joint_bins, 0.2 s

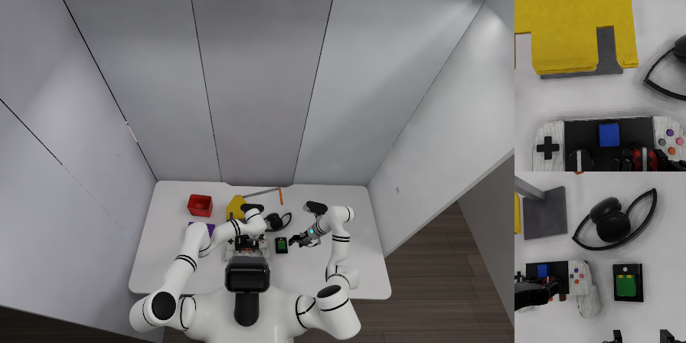R joints 33 109 -62 -87 -138 -119 189, 315 -210 155, 1 38 -93, 0 -93 -38, 45. L joints -82 -120 127 45 126 78 -241, 362 -26 82, 14 0 -99, -3 -100 0, 27. Camera -121 -16 1337, 57 -2 -82, -1 -100 1

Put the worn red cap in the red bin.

128 128 128 128 128 128 128 183 136 135 134 140 122 123 178 83
